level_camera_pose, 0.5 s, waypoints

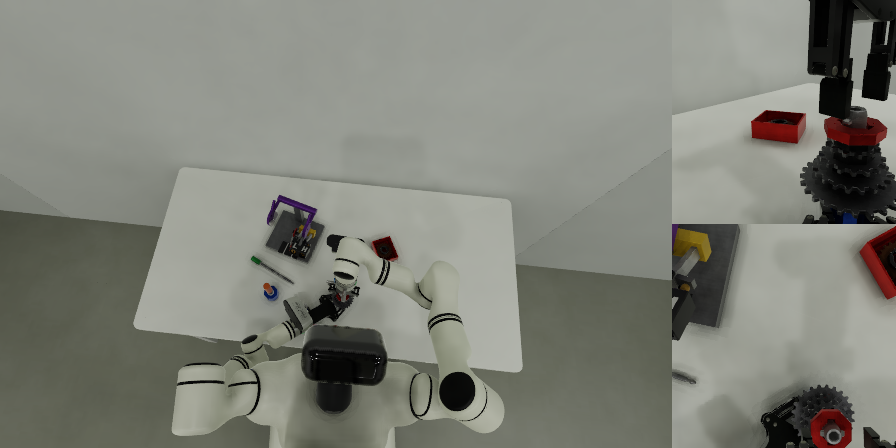R 30 1152 250, 0 100 0, 99 0 -17, 47. L 27 1259 249, 79 34 52, 55 0 -83, 24. Camera 1282, 1 92 38, 100 -1 0
R508788313500600500599500483047 L507815312579534552555500417024

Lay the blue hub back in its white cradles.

R520774323485595526596508527000 L505804314581533549550504414000
